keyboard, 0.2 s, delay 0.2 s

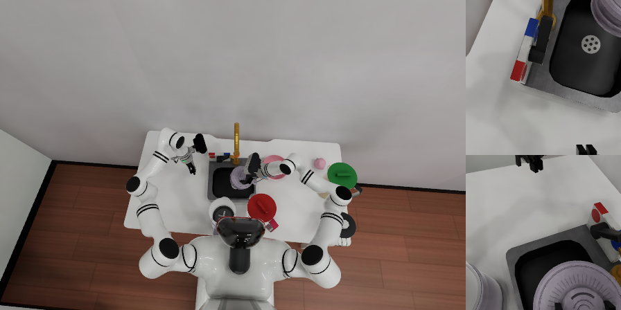R 53 1156 415, -50 85 16, 31 0 95, 50. L -198 1132 446, 8 100 3, 30 0 -96, 4. Camera 1345, 0 91 42, 100 0 0

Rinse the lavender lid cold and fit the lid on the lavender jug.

R> x40
